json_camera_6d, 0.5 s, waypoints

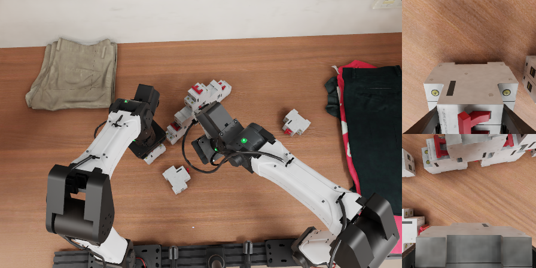R 27 15 793, -26 -4 97, 83 -53 20, 76. L -151 43 877, 2 37 93, 73 -64 24, 43. Camera 904, -1 -36 -93
{"right": {"position": [0.027, 0.015, 0.793], "rotation": [-0.502, -0.848, -0.171, 0.826, -0.529, 0.197], "gripper": 0.076}, "left": {"position": [-0.151, 0.043, 0.877], "rotation": [-0.683, -0.675, 0.278, 0.730, -0.640, 0.240], "gripper": 0.043}}

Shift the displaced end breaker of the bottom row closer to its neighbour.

{"right": {"position": [0.027, 0.015, 0.793], "rotation": [-0.502, -0.848, -0.170, 0.826, -0.529, 0.197], "gripper": 0.065}, "left": {"position": [-0.153, 0.046, 0.883], "rotation": [-0.688, -0.668, 0.284, 0.726, -0.640, 0.250], "gripper": 0.032}}
